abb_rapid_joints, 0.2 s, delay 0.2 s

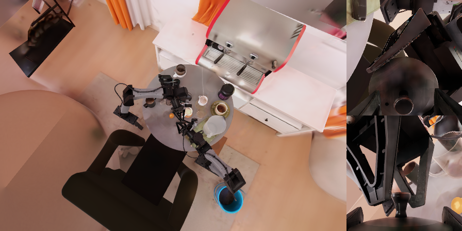R joints 67 64 28 26 -4 44, 138 -52 223, 33 93 -17, 63 -35 -69, 74. L joints -52 114 102 -53 61 -39, 160 -39 236, -56 -71 -43, -12 -44 89, 50. Camera -78 -115 1263, 22 13 -97, 51 -86 0
T_ROB_R: MoveAbsJ [66.8,63.7,27.8,26.2,-3.7,44.1], vmax, fine, tool0;
T_ROB_R: g_MoveTo 74.1;
T_ROB_L: MoveAbsJ [-51.7,113.6,102.2,-53.0,61.4,-39.0], vmax, fine, tool0;
T_ROB_L: g_MoveTo 50.3;

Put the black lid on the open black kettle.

T_ROB_R: g_MoveTo 69.6;
T_ROB_L: MoveAbsJ [-51.7,113.2,100.4,-52.4,60.9,-39.6], vmax, fine, tool0;
T_ROB_L: g_MoveTo 49.7;
